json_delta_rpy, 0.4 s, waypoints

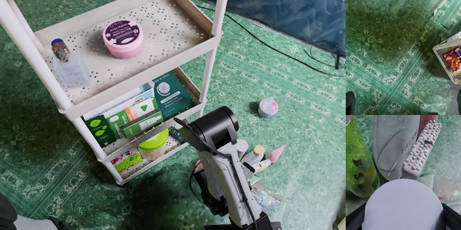R 199 -273 79, 53 -61 -59, -73 -68 6, 65. L 269 395 489, 46 -1 -89, 2 -100 2, 98. Camera -35 -34 945, 49 -2 -87, -4 -100 0

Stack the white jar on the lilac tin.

{"right": {"position": {"x": -3.2, "y": 8.1, "z": 75.0}, "rotation": {"roll": -1.6, "pitch": -1.0, "yaw": -0.8}, "grip": 0.62}, "left": {"position": {"x": 0.0, "y": 0.0, "z": 0.2}}}
